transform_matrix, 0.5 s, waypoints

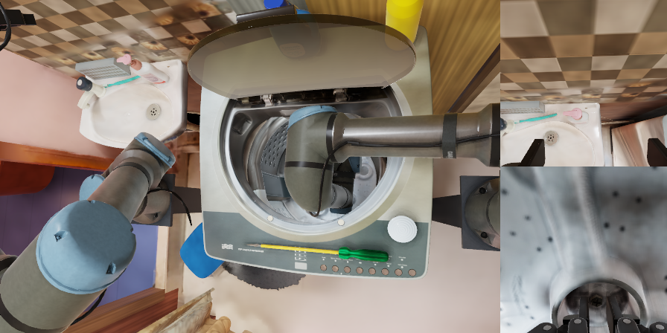R 117 -20 -589, -14 -8 -99, 47 -88 0, 19. L 373 518 409, 46 -1 -89, -2 -100 0, 88. Camera 8 -202 856, 10 36 -93, 4 -93 -36
right matrix: 0.873 0.467 -0.142 0.117 0.460 -0.884 -0.079 -0.020 -0.163 0.003 -0.987 -0.589; gripper: 0.019
left matrix: 0.885 -0.022 0.465 0.373 -0.021 -1.000 -0.007 0.518 0.465 -0.004 -0.885 0.409; gripper: 0.088

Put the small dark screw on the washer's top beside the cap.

right matrix: 0.876 0.461 -0.142 0.117 0.454 -0.887 -0.082 -0.020 -0.164 0.007 -0.986 -0.593
